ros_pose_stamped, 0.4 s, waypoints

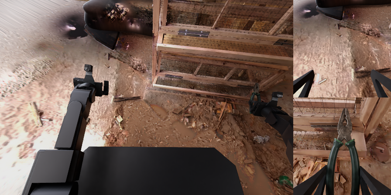R 551 -576 142, 82 -12 -56, -15 -99 0, 54. L 601 274 250, 83 8 -56, -1 -99 -15, 99. Base. Camera 219 24 769, 50 0 -87, 1 -100 1
right_pose: {position: {x: 0.5511, y: -0.5760, z: 0.1416}, orientation: {x: 0.882, y: -0.068, z: 0.465, w: 0.034}}
right_gripper: {position: 0.0544}
left_pose: {position: {x: 0.6007, y: 0.2735, z: 0.2501}, orientation: {x: -0.882, y: 0.038, z: -0.466, w: 0.063}}
left_gripper: {position: 0.0993}
base: {forward: 0.0000, left: 0.0000, turn_left: 0.000}

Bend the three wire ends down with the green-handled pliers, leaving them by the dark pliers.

right_pose: {position: {x: 0.5488, y: -0.5760, z: 0.1364}, orientation: {x: 0.876, y: -0.069, z: 0.476, w: 0.030}}
right_gripper: {position: 0.0130}
left_pose: {position: {x: 0.6007, y: 0.2735, z: 0.2503}, orientation: {x: -0.882, y: 0.038, z: -0.466, w: 0.063}}
